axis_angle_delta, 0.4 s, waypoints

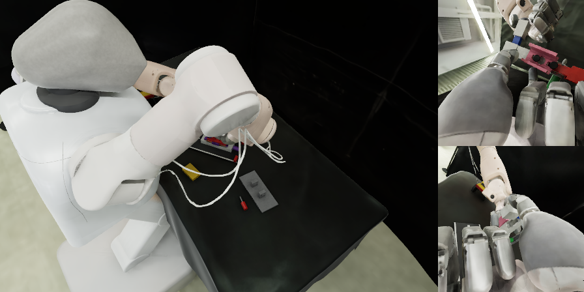R 353 -42 278, -28 96 1, 0 0 100, 36, tips -47 -75 200, -44 -118 199, -22 -78 97, -3 -80 91, 16 -85 80. L 411 16 240, -31 -86 41, 64 -51 -58, 34, tips -45 76 196, -43 119 197, -25 78 97, -3 80 93, 15 86 83. Camera -18 -594 950, 36 49 -79, 80 -61 -1

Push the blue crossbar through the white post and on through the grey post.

right position: 1.3 0.8 0.1; rotation: 0.84 0.43 0.34 0.2; gripper: 3.8; thumb: 0.0 0.0 0.0; index: 0.0 0.0 0.0
left position: 0.0 0.0 0.0; rotation: -0.51 -0.06 -0.86 0.1; gripper: 3.5; thumb: 0.0 0.0 0.0; index: 0.0 0.0 0.0; middle: 0.0 0.0 0.0
